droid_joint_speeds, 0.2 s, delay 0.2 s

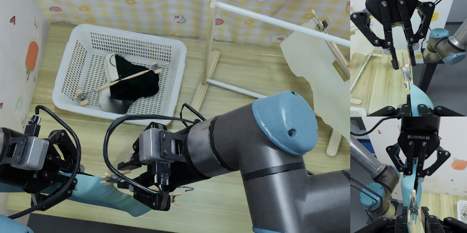R joints 109 -111 101 -83 -47 102, 227 131 554, -16 67 -73, 98 17 -7, 25. L joints 79 -129 111 -78 -129 -102, 214 200 531, -4 -64 -77, -100 5 2, 6. Camera 124 40 1255, 29 4 -96, 12 -99 0

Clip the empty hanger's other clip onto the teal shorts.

[-0.06, -0.01, -0.05, 0.12, 0.00, -0.08, 0.40, 0.00, 0.00, 0.00, 0.00, 0.00, 0.00, 1.00]
